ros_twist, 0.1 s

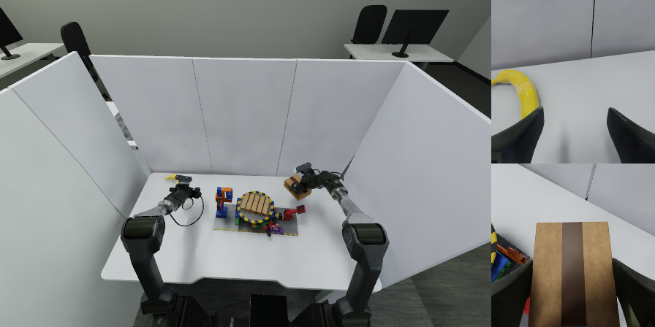R 501 -202 166, 47 32 -82, 55 -83 -1, 80. L 490 332 116, 77 -1 -64, -9 -99 -9, 69. Camera -95 19 944, 68 4 -73, 5 -100 0

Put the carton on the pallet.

right_twist: {linear: {x: -0.086, y: 0.250, z: -0.002}, angular: {x: -0.01, y: 0.01, z: 0.74}}
right_gripper: {position: 0.068}
left_twist: {linear: {x: 0.146, y: 0.171, z: -0.073}, angular: {x: 0.25, y: 0.33, z: 0.68}}
left_gripper: {position: 0.065}
